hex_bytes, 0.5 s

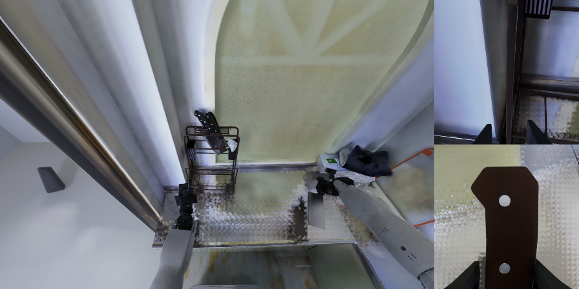R 589 803 422, 14 89 43, 95 1 -32, 37. L -163 750 406, -14 26 96, 99 0 15, 25. Base. Camera 938, 0 72 69, 100 0 0

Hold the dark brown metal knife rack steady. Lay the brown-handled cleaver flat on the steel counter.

669953AFB79E6E67FFFFF800800800800800800B99800800800
